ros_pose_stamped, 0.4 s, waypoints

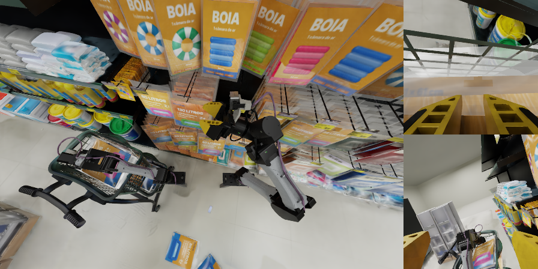R 139 5 1394, 21 94 28, 92 -9 -37, 85. L 137 839 868, 43 60 -67, 90 -34 26, 22. Camera -90 7 1731, 43 2 -90, 3 -100 -1
right_pose: {position: {x: 0.1387, y: 0.0046, z: 1.3942}, orientation: {x: -0.532, y: -0.276, z: -0.514, w: 0.614}}
right_gripper: {position: 0.0847}
left_pose: {position: {x: 0.1372, y: 0.8388, z: 0.8681}, orientation: {x: -0.723, y: -0.561, z: -0.386, w: 0.118}}
left_gripper: {position: 0.0224}

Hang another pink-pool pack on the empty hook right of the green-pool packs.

right_pose: {position: {x: 0.1388, y: 0.0047, z: 1.3941}, orientation: {x: -0.532, y: -0.276, z: -0.513, w: 0.614}}
right_gripper: {position: 0.0857}
left_pose: {position: {x: 0.1319, y: 0.8083, z: 0.8478}, orientation: {x: -0.731, y: -0.575, z: -0.357, w: 0.084}}
left_gripper: {position: 0.0212}
